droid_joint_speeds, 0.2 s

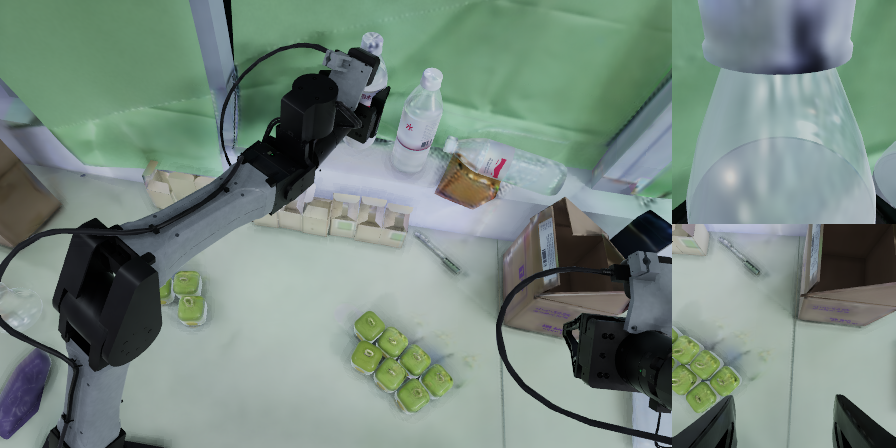R joints 3 62 90 -85 0 -1, 214 -298 323, 55 3 -84, 7 -100 0, 49. L joints -30 121 105 11 -8 1, 574 8 315, 92 -37 -9, -37 -93 -4, 64. Camera 11 -3 814, 51 3 -86, 15 -99 5

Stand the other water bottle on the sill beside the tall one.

[0.00, 0.00, 0.00, 0.00, 0.00, 0.00, 0.49, -0.02, 0.06, -0.25, 0.15, -0.03, 0.04, 0.76]
